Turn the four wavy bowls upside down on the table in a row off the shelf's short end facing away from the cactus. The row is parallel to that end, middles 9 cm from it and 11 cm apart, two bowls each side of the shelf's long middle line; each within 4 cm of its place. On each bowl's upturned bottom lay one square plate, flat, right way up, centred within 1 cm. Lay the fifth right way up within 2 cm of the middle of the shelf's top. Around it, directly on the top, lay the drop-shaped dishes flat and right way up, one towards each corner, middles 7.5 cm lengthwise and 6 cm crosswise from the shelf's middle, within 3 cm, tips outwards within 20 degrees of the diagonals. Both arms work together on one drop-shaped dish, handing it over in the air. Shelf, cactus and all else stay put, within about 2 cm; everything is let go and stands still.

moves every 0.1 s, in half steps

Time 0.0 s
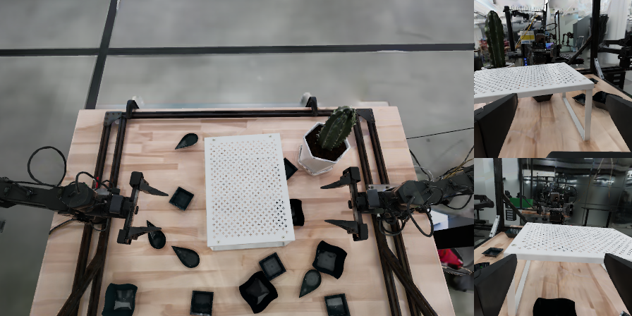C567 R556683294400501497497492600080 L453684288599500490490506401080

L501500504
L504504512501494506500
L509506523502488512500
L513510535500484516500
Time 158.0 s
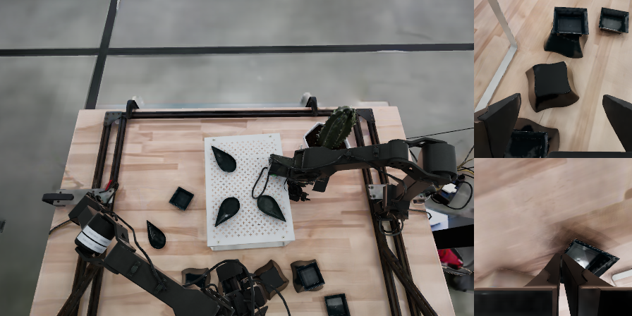C567 R546725328498596528405490529000 L515707241560577523538498407074

R495500509504500499500
R495500511506502499500
R495500507
R497502505503504504500
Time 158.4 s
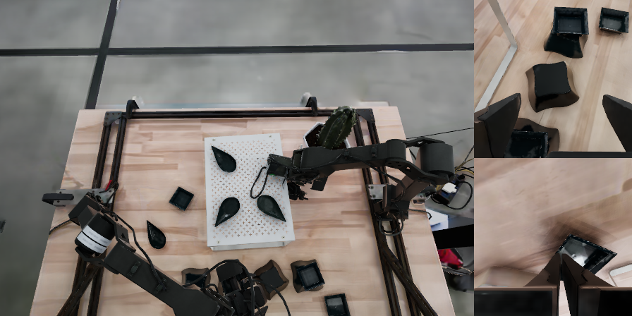C567 R545725330498595530405489530000 L515707241560577523538498407074

R495504505499506506500
R495504507499508508500
R495504507499508506500
R497504505499508504500
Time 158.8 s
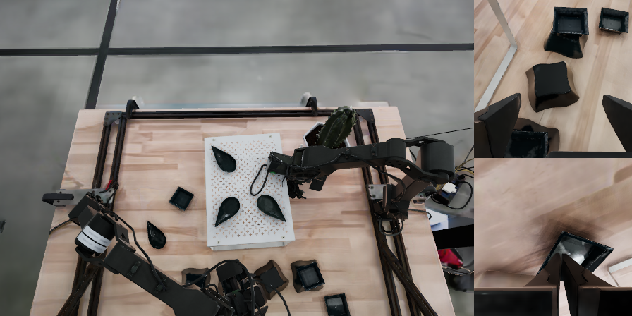C567 R544726331496595531408485535000 L515707241560577523538498407074

R495504505497508506500
R493504507497510508500
R495506507497508506500
R495504507499508506500
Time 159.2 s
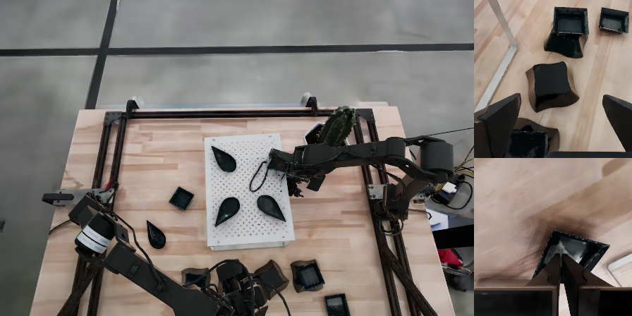C567 R543727332493595530411481541000 L515707241560577523538498407074

R495504505497510506500
R495504505497510506500
R495504505497508506500
R498504502
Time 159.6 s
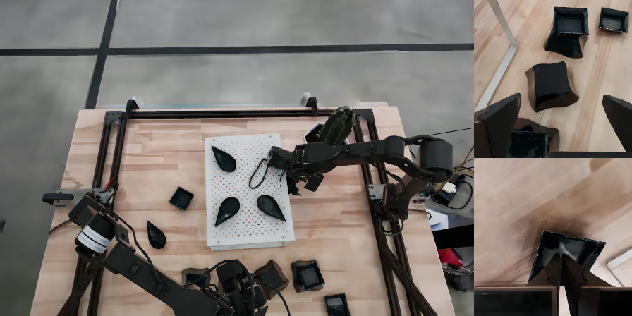C567 R542727333491595529414478546000 L515707241560577523538498407074

hold
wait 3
R499500496500498498500
R501500492500496498500
R502500488498492500500
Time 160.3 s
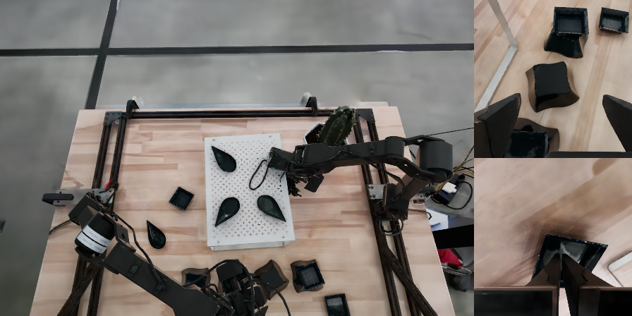C567 R543727332491596528414478545000 L515707241560577523538498407074

R508502483496490501500
R509502477494482501500
R508502473490478503500
R508502473488478504500
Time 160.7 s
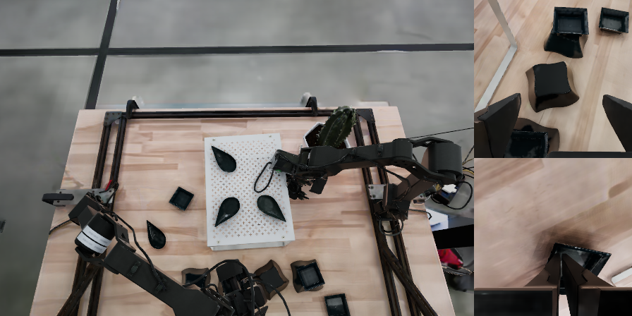C567 R544728328486597522409479536000 L515707241560577523538498407074

R508502473488480504500
R509500475486480502500
R508500473486480502500
R508500473486480502500
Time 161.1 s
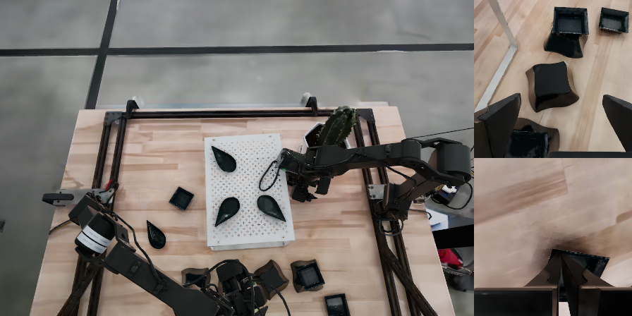C567 R546728323482598510405480525000 L515707241560577523538498407074

R510502470484488500500
R508500471484494498500
R508500469484496498500
R505500475486498500500
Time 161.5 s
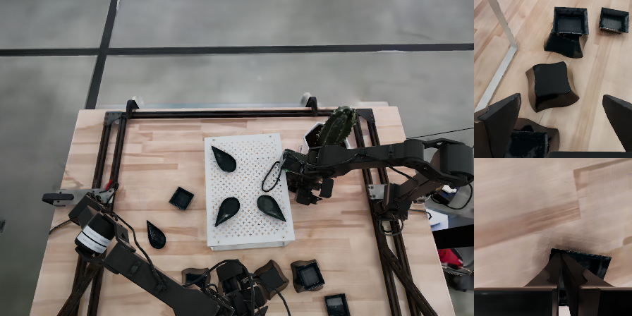C567 R547728317482598498404483523000 L515707241560577523538498407074

R505500475484510502500
R504502473482522502500
R504500473480528503500
R500498474480528505500
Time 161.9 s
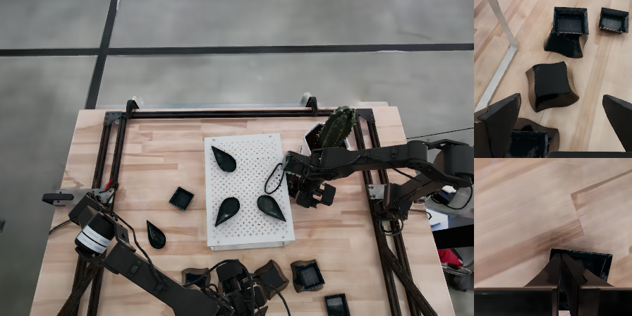C567 R548728312479597490409485539000 L515707241560577523538498407074

R499498478481530507500
R500500482483532508500
R500500486485532510500
R500500488485532510500
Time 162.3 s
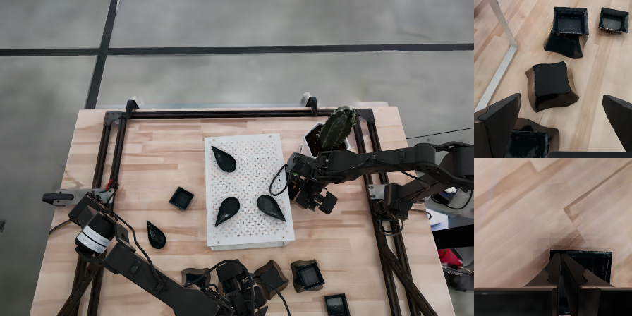C567 R548727308471594485421485559000 L515707241560577523538498407074

R498498486485532508500
R496498486485534508500
R498486488489532512500
R499474492494530513500
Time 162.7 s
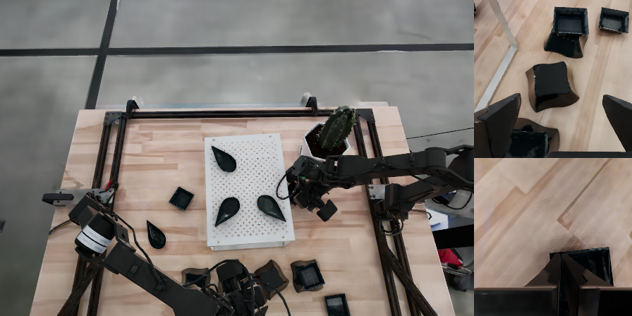C567 R548726306461591485438486577000 L515707241560577523538498407074

R499472490498526512520
R498480488499524510520
R496482486499524510515
R496484486499524510500
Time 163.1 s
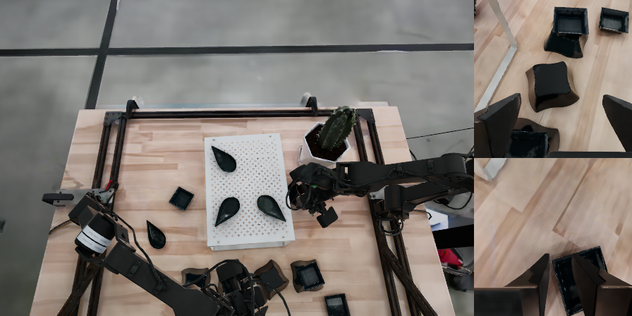C567 R547722304453588492451482585019 L515707241560577523538498407074

R502484484503526510540
R508484483507528509540
R510484483509532509540
R510484483509532507528
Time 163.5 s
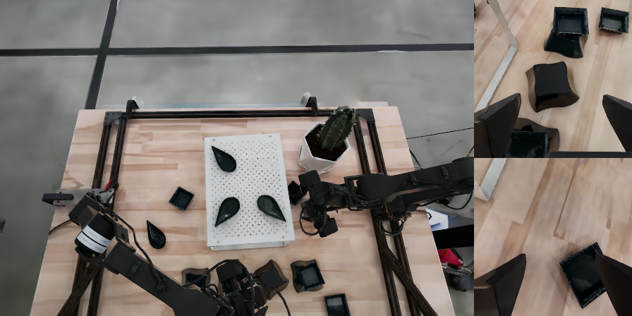C567 R548719300447584508472474592068 L515707241560577523538498407074

R509484481509532507515
R510484483509532507505
R510484483509530509500
R510484483509530509500
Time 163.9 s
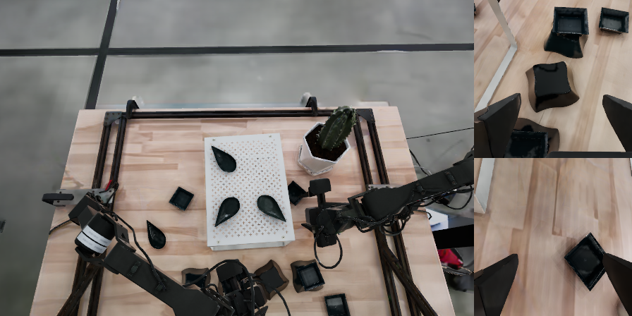C567 R550716296446580525493465594077 L515707241560577523538498407074

R510484483509532507500
R509484481509532507500
R507490489505520505500
R502496498502506502500
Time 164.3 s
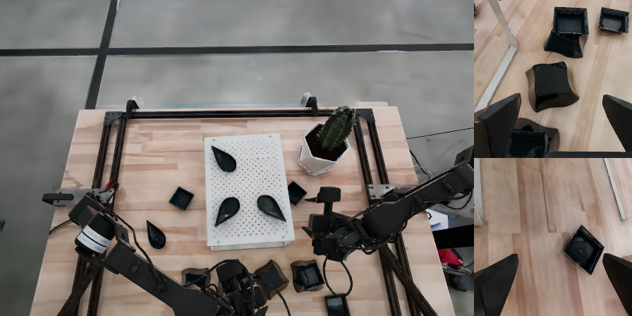C567 R551713293448576539511461591077 L515707241560577523538498407074

hold
hold
R499502506497506505500
R499508522486522518500
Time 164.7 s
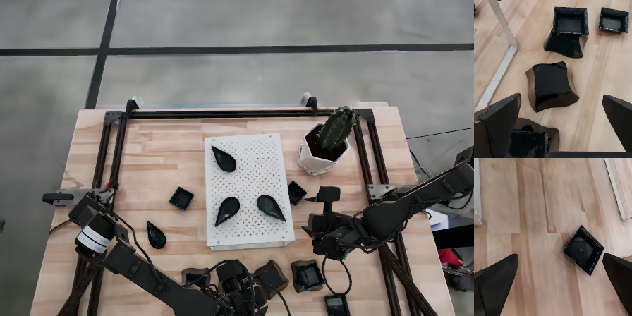C567 R551714294448576539513462592077 L515707241560577523538498407074

R501514540474542534500
R503516554468554543500
R508516557466556545500
R509514551470548543500
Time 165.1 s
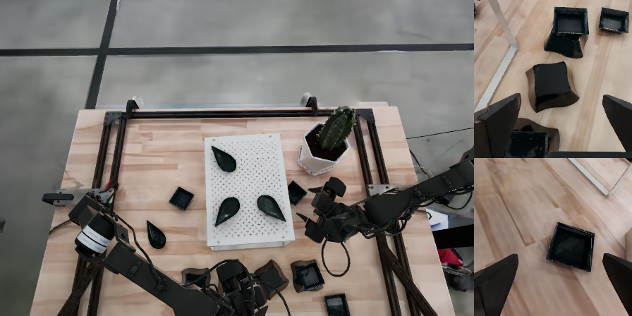C567 R552717304441568544552491585077 L515707241560577523538498407074

R507508533480530529500
R504502514491512511500
hold
hold
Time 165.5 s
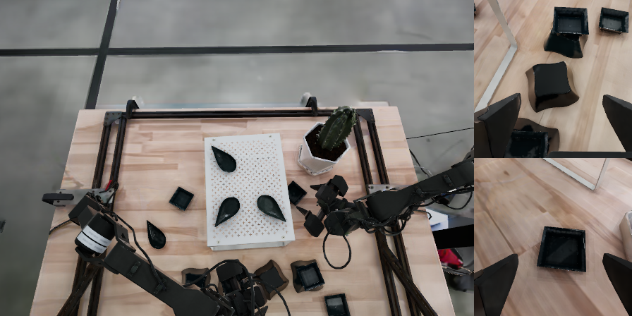C567 R553717307440566545560500580077 L515707241560577523538498407074

hold
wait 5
R495510507500504500500
R488516514500508500500
R484520516500512500500
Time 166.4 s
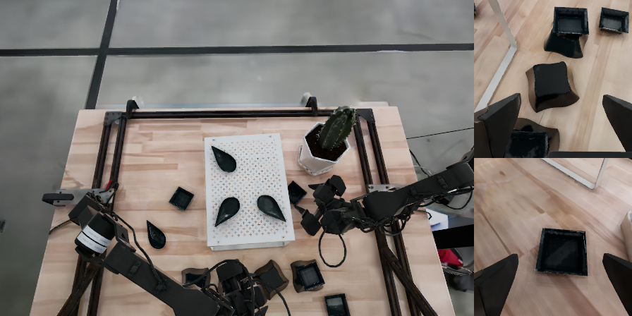C567 R551719308441566547562501578077 L515707241560577523538498407074

R484520516500512500500
R486518516500510500500
R486518516500508500500
R486522516500506500500
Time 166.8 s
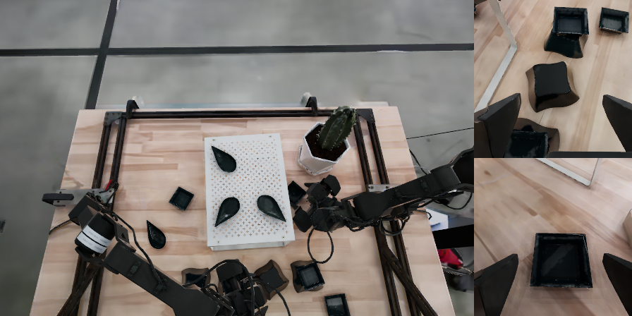C567 R548723312445566551568501573077 L515707241560577523538498407074

R486522514500506500500
R491518511
R493518507
R491524507
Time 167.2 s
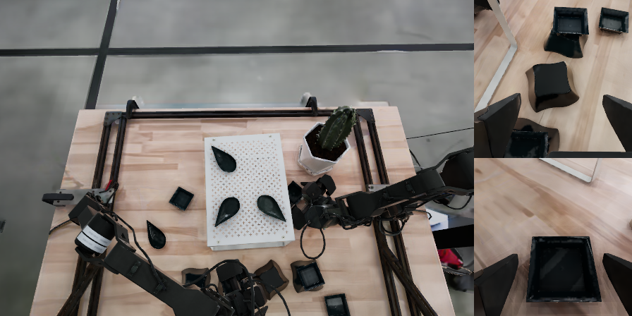C567 R546727314446566552570501571077 L515707241560577523538498407074

R495518507
R498508502500502500460
R500500500500502500460
R500500500500500500460
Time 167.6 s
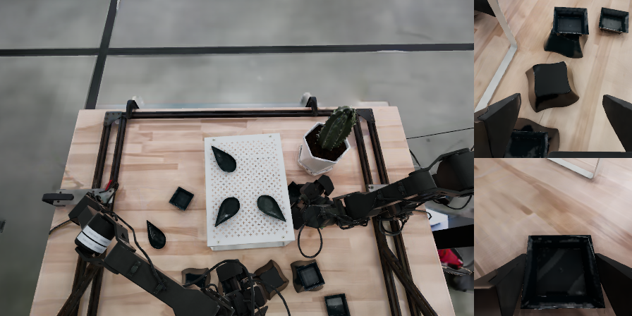C567 R545729314446566553570501571060 L515707241560577523538498407074

R500500500500500500460
R502500500500500500460
R500500500500500502460
R507482495
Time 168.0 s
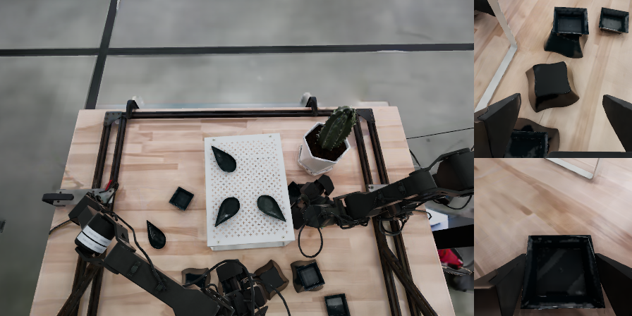C567 R546728314446565553570501571060 L515707241560577523538498407074

R514466488
R517440479495490507490
R519424473490482516490
R518416467489478520490
